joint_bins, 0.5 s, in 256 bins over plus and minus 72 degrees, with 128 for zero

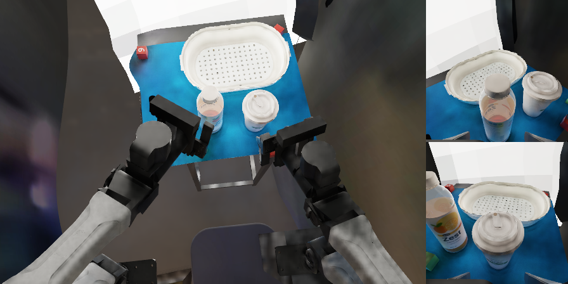R joints 15 51 21 6 -1 1, 292 -167 108, 89 26 -38, 27 -96 -3, 73. L joints -36 74 44 8 0 1, 326 17 157, 75 -54 -37, -59 -81 -1, 74. Camera 66 -7 819, 30 -2 -95, -10 -100 -1

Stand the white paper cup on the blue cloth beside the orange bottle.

129 131 128 130 130 128 255 128 128 128 128 128 128 255
